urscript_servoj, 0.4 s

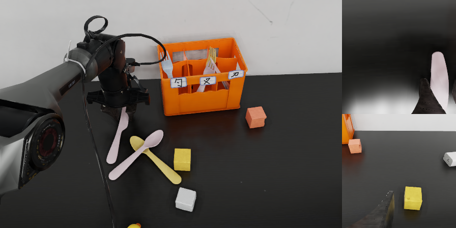R joints -5 -1 2 -3 24 1, 170 -317 126, 92 -11 -38, -10 -99 5, 100. L joints -14 136 -115 1 65 -14, 493 173 13, 11 0 -99, -7 -100 -1, 30. Camera 18 38 558, 66 2 -75, -1 -100 -4
servoj([-0.0839, -0.0168, 0.0276, -0.0445, 0.4273, 0.0182]) # right
rq_move(0) # right
servoj([-0.2528, 2.3770, -2.0064, 0.0213, 1.1297, -0.2459]) # left
rq_move(178) # left

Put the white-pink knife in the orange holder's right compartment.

servoj([-0.2512, 2.3846, -2.0007, 0.0178, 1.1182, -0.2451]) # left
rq_move(214) # left
